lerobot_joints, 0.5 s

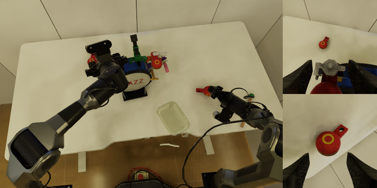R joints -26 98 -33 -70 -31 -100, 358 -362 62, 74 18 -65, 26 81 52, 66. L joints -47 109 -97 52 65 -81, 434 93 237, 72 25 -64, 32 -95 -1, 61. Camera -7 -15 868, 43 -3 -90, -7 -100 -1
{"right_j1.pos": -25.9, "right_j2.pos": 97.5, "right_j3.pos": -32.6, "right_j4.pos": -70.4, "right_j5.pos": -30.5, "right_j6.pos": -100.4, "right_grip.pos": 66, "left_j1.pos": -46.6, "left_j2.pos": 108.7, "left_j3.pos": -96.6, "left_j4.pos": 52.0, "left_j5.pos": 65.2, "left_j6.pos": -81.4, "left_grip.pos": 61}

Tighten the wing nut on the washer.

{"right_j1.pos": -25.9, "right_j2.pos": 97.5, "right_j3.pos": -32.6, "right_j4.pos": -70.4, "right_j5.pos": -30.5, "right_j6.pos": -100.4, "right_grip.pos": 66, "left_j1.pos": -46.6, "left_j2.pos": 108.0, "left_j3.pos": -96.5, "left_j4.pos": 52.1, "left_j5.pos": 64.7, "left_j6.pos": -82.1, "left_grip.pos": 56}
